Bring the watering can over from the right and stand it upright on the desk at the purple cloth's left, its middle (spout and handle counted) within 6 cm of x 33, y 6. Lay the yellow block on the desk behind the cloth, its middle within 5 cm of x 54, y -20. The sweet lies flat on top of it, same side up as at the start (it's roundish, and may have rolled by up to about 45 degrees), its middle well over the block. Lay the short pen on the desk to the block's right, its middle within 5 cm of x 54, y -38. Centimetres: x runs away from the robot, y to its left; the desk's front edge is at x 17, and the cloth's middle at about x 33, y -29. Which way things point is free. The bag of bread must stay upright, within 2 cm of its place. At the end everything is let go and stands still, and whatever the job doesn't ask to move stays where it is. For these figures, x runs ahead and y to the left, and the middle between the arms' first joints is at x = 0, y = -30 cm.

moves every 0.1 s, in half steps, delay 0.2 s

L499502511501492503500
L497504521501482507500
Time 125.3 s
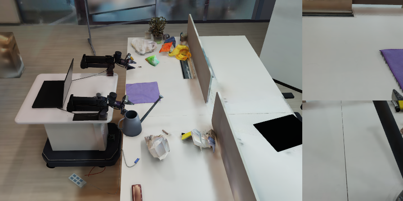C539 R464871680595530497494509401088 L462866830597524492493495400089

L494508544501464514500
L490506563499452518500
L489510577497442521500
L487512580496438523500
L485510581493436521500
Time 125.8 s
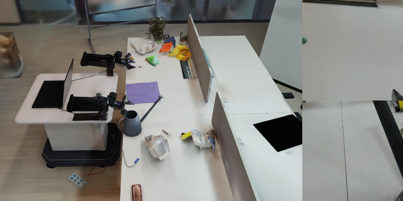C539 R464871680595530497494509401088 L461868838593534512514496401089

L484508583491434520500
L483508580488434518493
L483508580486434517493
L482510577484436516493
L482510577483436514500
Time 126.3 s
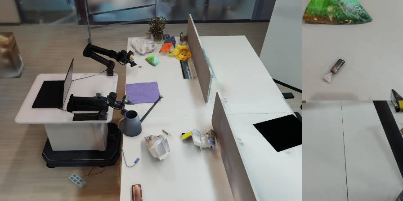C539 R464871680595530497494509401088 L458872855568553550560498420084

L481510574482436513494
L481510574482436513500
L480510573481436510494
L476512571479436509500
L477512570478436506495
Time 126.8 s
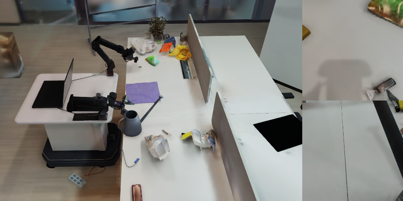C539 R464871680595530497494509401088 L456876873530569565591499458075

L479514566475436504500
L478514563474438502495
L478514561475438500500
L480512553478446499500
L480512544480452498500
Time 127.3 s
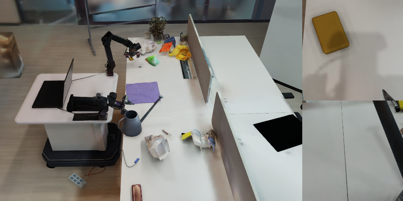C539 R464871680595530497494509401088 L453879890496582557600500508069

L482508531485464498500
L486504522489474499500
L491500509495486502500
L493498501498494503500
L493498496
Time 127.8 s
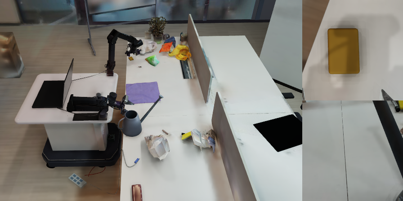C539 R464871680595530497494509401088 L450881899483588543593500537068

L494496499
L494496499
L494498499
L494498499
L495498502
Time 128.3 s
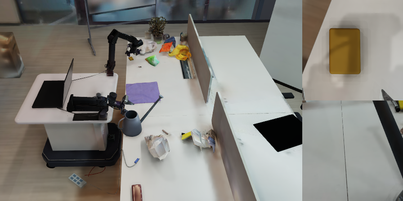C539 R464871680595530497494509401088 L450881899482589542592501539068

L496498503
hold
hold
hold
L496516516506498501500
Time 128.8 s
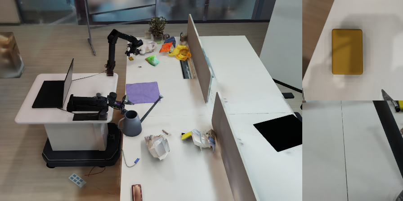C539 R464871680595530497494509401088 L450881899481589542592502539068

L491534529513498505500
L488554539515500506500
L489560544513502505500
L492548539509502500500
L495536529505502498500
L500520516503502499492
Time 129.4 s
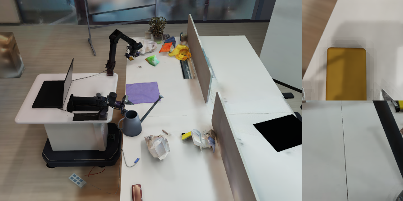C539 R464871680595530497494509401088 L447891905477584549591502540068

L502514505502502501492
L502508501500500500460
L501508498500500500464
L499508497497500501477
L498508495497502501491
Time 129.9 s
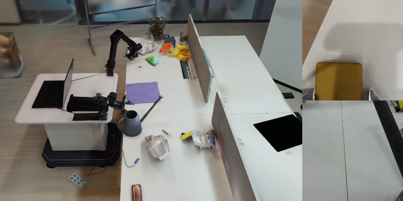C539 R464871680595530497494509401088 L446894909477583551592500540041

L498508495497502501491
L498508495497502501491
L498508495
L500506496
L500506496
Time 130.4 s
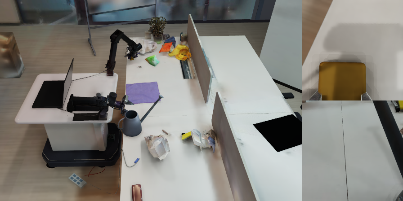C539 R464871680595530497494509401088 L446894909477583551592500540034

L498506495
L498506495
L500506496
L500506496
L500506496
L504492489498504499490
L509478480498508499490
L525464452497524501490
L541452436501536498490
L559456411501550498490
L568464398503558499490
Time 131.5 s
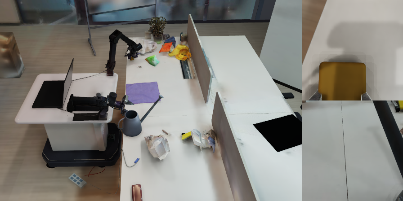C539 R464871680595530497494509401088 L449890903482584552595502531034

L575472391503564499490
L576474389501564498490
L580476389501564498490
L581480387502564497490
L583484388502564497490
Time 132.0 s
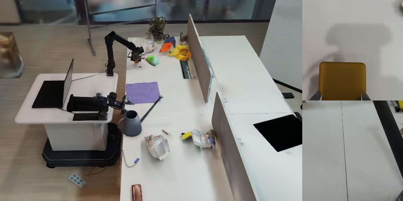C539 R464871680595530497494509401088 L465884877508584553598502482034

L587482388502562497490
L593482387503564495490
L594484385501564494490
L597488384501564494490
L599488384499564493490
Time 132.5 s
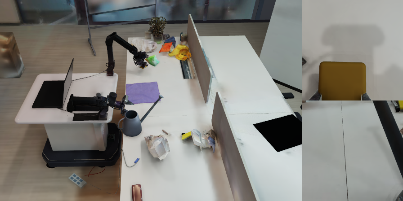C539 R464871680595530497494509401088 L483883849533585542576503435034

L600488382499566493490
L601488380499566493490
L604492379499566493490
L605494378498566495490
L601496380498564495490
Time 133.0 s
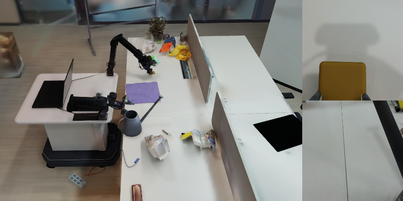C539 R464871680595530497494509401088 L503884822549585519533502406034

L597496384499562493490
L584500398499556493490
L576504412498550495490
L562508429498538495490
L551510441497532496490
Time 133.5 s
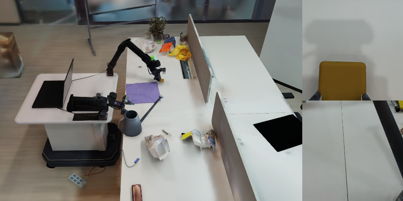C539 R464871680595530497494509401088 L524888796552585493486500401034

L534510459497522496490
L523510471497514494490
L516504484498506495490
L517496486498502492490
L510494490497502494526
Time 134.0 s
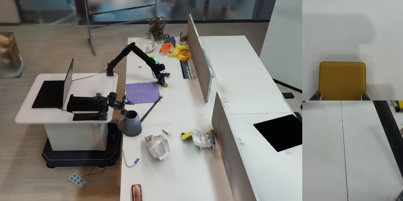C539 R464871680595530497494509401088 L531894788549586484468500405034

L508494490497502496526
L504494493497502496518
L504494493
L504494493
L501494494
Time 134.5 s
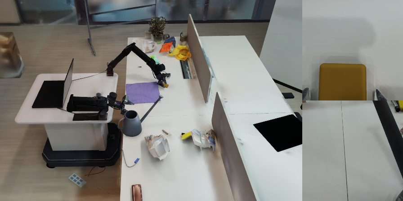C539 R464871680595530497494509401088 L533894787551584483468500405058

L501494494
L503494495
L502494497
L502496497
L503496499
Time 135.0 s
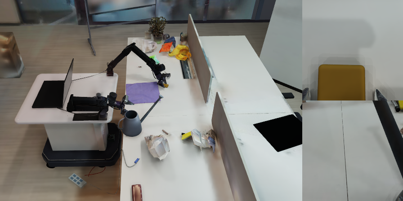C539 R464871680595530497494509401088 L533894787551584482467500406058

L503496499
L503496499
L503496499
L503496499
L503496499
L503496499
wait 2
L490482506
L480468512
L454450538500496500500
L432446560501494503500
L418454589501490503500
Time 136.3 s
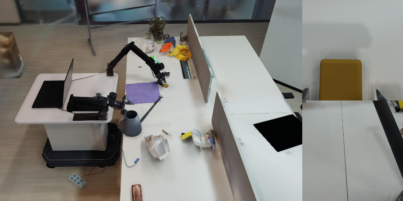C539 R464871680595530497494509401088 L530890788552583481467500406058

L412466604502488501500
L409482610502488501495
L412488609500490500495
L413494607500490500493
L412498609500490500495
